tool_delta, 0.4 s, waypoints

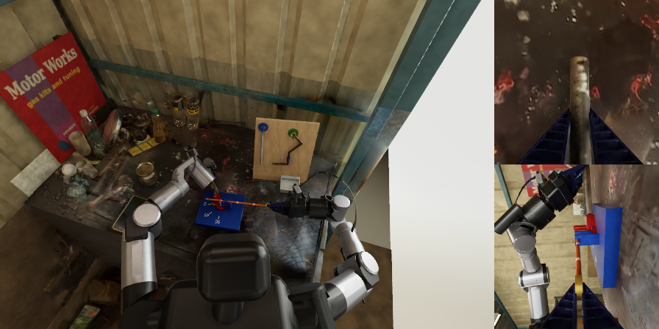R 93 957 550, -99 2 15, 2 100 -2, 8. L -197 996 768, -7 76 65, 87 -27 41, 22. Camera 1040, 0 78 63, 100 0 0

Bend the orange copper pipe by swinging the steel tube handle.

R500500500500500500492 L504449485518505479478
